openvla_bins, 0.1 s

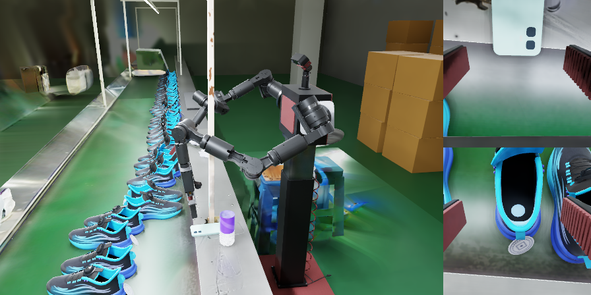R -278 56 1841, -58 80 14, -23 -33 91, 85. L -121 275 1424, 12 92 37, 22 34 -92, 85. Camera 847, 0 -94 -34

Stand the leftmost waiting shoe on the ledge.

126 132 129 128 128 128 255 128 128 128 128 128 128 255
